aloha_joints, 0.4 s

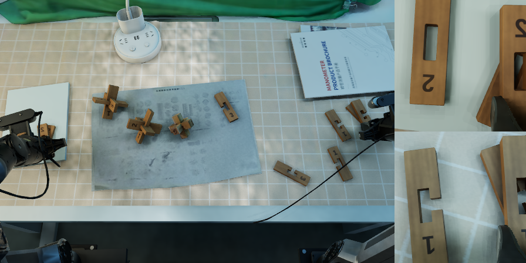R joints -36 109 -54 52 32 -97, 353 -443 21, 48 15 -87, 30 -95 -1, 24. L joints 18 84 -31 -10 18 12, 265 388 34, 36 11 -93, 31 -95 1, 24. Camera -21 -4 855, 38 1 -92, 2 -100 0
[0.311, 1.462, -0.541, -0.177, 0.317, 0.210, 0.24, -0.626, 1.898, -0.937, 0.904, 0.557, -1.688, 0.25]

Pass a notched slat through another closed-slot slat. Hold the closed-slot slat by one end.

[0.276, 1.317, -0.620, -0.185, 0.547, 0.160, 0.00, -0.612, 1.755, -0.935, 0.791, 0.677, -1.548, 0.00]
